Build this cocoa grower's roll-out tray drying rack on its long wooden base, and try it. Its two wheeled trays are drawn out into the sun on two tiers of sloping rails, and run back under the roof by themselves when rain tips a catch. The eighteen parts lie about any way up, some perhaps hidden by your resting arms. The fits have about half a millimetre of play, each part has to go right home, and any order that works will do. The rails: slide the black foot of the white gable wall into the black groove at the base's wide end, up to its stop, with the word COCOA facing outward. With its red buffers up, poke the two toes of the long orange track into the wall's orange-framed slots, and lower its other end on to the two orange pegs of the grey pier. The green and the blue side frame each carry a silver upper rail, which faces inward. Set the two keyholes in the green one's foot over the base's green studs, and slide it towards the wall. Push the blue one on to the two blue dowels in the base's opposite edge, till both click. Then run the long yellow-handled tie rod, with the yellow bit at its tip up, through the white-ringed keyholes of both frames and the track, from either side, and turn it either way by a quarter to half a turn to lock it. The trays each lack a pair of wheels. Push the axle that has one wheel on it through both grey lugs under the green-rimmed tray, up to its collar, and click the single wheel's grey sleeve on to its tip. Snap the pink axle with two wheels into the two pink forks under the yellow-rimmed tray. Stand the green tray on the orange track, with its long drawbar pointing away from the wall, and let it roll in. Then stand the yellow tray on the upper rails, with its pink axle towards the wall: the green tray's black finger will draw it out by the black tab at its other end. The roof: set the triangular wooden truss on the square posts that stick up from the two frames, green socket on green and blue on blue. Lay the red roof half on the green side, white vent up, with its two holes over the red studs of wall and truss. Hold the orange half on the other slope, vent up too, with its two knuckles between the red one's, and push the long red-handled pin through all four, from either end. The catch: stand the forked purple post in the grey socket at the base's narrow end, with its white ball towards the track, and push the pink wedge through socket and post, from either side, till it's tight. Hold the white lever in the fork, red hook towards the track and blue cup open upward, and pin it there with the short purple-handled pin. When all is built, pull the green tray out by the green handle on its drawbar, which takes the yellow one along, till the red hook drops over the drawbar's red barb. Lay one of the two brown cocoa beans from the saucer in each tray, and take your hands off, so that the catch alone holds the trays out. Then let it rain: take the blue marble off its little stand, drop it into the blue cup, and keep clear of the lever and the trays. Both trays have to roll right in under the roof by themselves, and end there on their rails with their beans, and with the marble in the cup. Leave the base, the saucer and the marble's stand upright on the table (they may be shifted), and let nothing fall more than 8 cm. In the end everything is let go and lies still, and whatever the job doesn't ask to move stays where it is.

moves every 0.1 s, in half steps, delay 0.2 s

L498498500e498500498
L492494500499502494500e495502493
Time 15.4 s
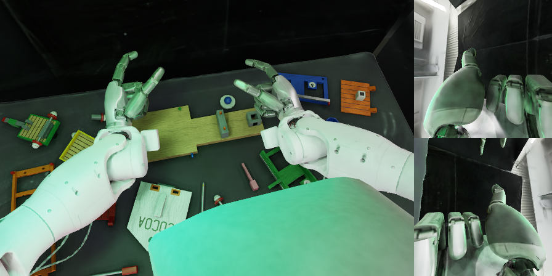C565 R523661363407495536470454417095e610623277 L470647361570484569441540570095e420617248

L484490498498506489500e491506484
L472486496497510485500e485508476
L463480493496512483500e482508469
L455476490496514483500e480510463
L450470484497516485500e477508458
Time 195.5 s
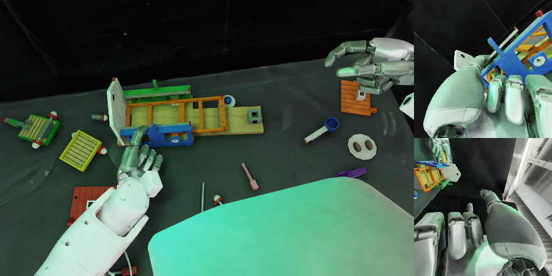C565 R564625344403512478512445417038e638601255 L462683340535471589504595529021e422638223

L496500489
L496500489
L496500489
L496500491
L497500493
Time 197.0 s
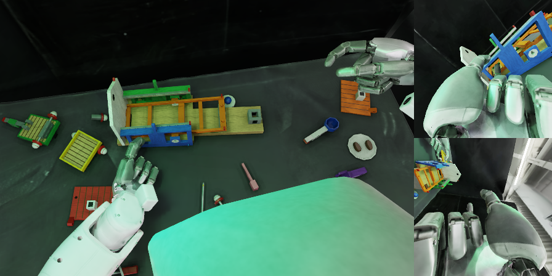C565 R564625344403512478512445417038e638601255 L460683333535472589503596529021e420637217

L497500495
L500498498500500500508
L500498500500500500508
L500500500500500500505
hold
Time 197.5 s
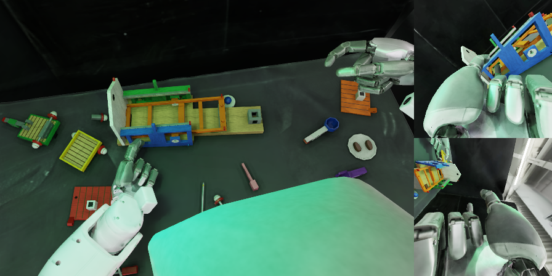C565 R564625344403512478512445417038e638601255 L459683331535472589503596529026e419637216

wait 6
L499500496497500495500e499500496
L499504485491496486500e495498485
L499508469483492476500e494498472
L504510454477492466500e491494459
L509508443471492456500e489490450
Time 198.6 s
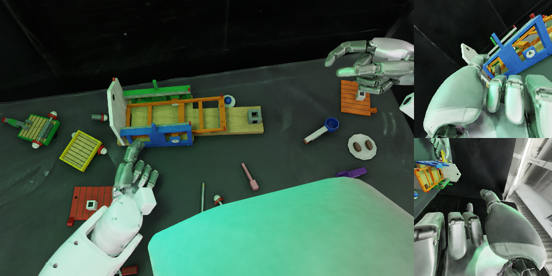C565 R564625344403512478512445417038e638601255 L459684328529474592513596523028e418636212

L519502435468492452500e488486446
L531496427466494451500e486482443
L540486425468498450500e486478445
L546478426470502452500e487476450
L549472429473506457500e488476456
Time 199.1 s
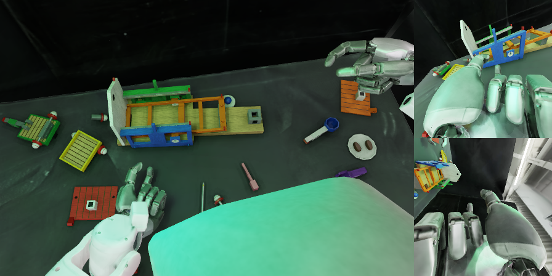C565 R564625344403512478512445417038e638601255 L465683313516490598550587501028e416633201

L549470439477506464500e490478465
L539476454482506471500e493482476
L523484472489504483500e495488487
L509494490497502495500e497496495
hold
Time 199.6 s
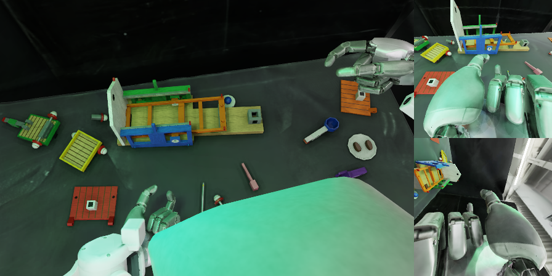C565 R564625344403512478512445417038e638601255 L477676298519504598575564482028e413628192

hold
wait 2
L508514483490502490500e502500492
L531546444469504466500e507502477
L556568400447504436500e516502458
L565560377435500415500e521498445
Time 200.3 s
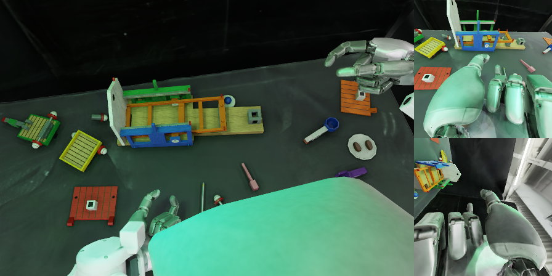C565 R564625344403512478512445417038e638601255 L481680291523513597582551474028e414628188

L558532382438492412500e521494443
L539508409450486423500e517490451
L519498445468488450500e512492468
L504498481488494481500e505496487
hold
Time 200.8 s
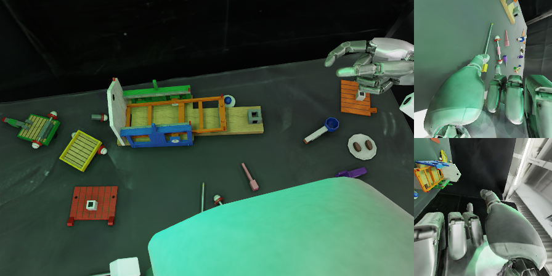C565 R564625344403512478512445417038e638601255 L493687267535536587593477472028e418627178

hold
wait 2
L501504494
L503508488
L503508486
L503508488
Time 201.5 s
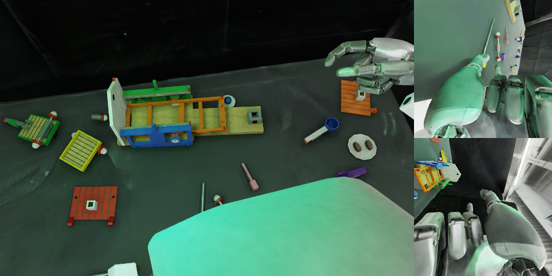C565 R564625344403512478512445417038e638601255 L493687265535537586592472474028e418626176

L502508490e492494508
L502506492e490494508
L501504494
L502506492
L502506492
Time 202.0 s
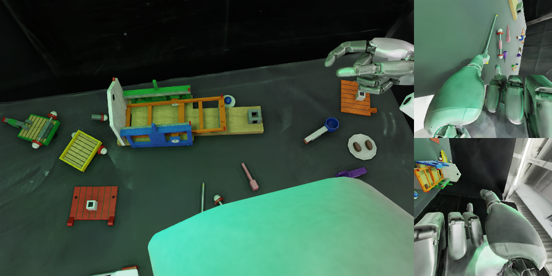C565 R564625344403512478512445417038e638601255 L494689262535537586592472474028e417625176

L501502494
L502504498
L502506500
L503506503
L503506503
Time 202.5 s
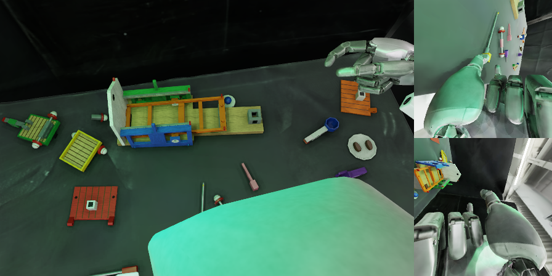C565 R564625344403512478512445417038e638601255 L494691261535537586592472474028e418626176

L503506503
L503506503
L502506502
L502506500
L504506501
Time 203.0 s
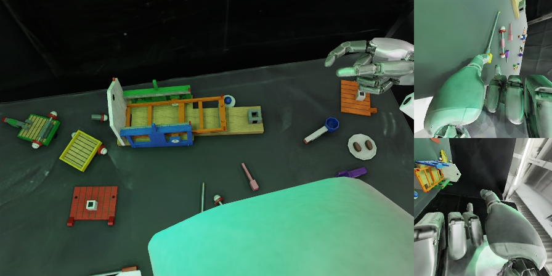C565 R564625344403512478512445417038e638601255 L495692262535537586592472474028e419627177

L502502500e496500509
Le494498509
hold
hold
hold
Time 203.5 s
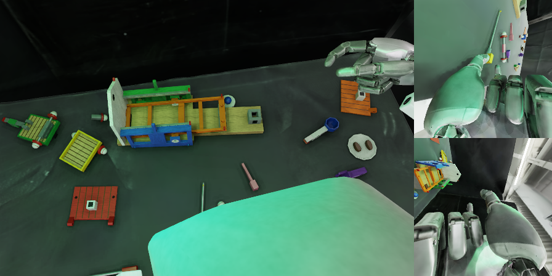C565 R564625344403512478512445417038e638601255 L495693262535537586592472474028e418628178

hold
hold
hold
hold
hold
